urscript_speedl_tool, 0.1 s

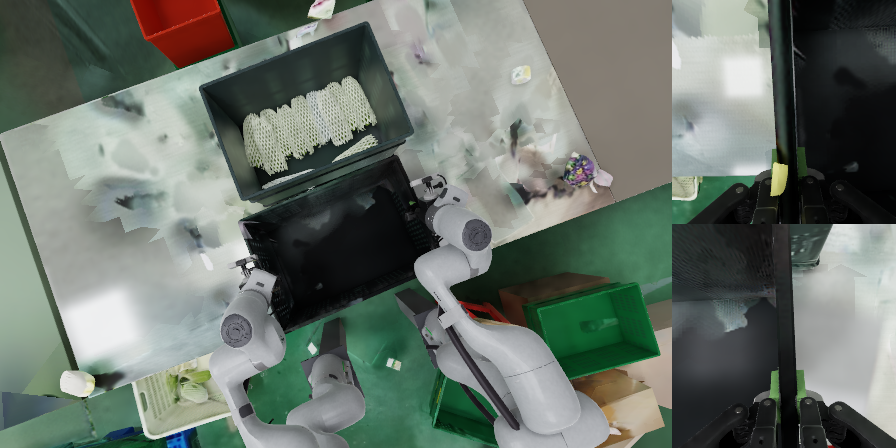R 251 997 124, -15 93 33, 93 2 38, 14. L -230 1000 -120, -5 98 21, 93 -3 38, 14. Camera 1355, -1 100 6, 100 1 0

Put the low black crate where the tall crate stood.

speedl(in_tool([-0.005, -0.113, 0.002, 0.00, 0.00, 0.00]), a=5) # right
rq_move(254) # right
speedl(in_tool([-0.001, -0.112, -0.005, 0.00, 0.00, 0.00]), a=5) # left
rq_move(255) # left
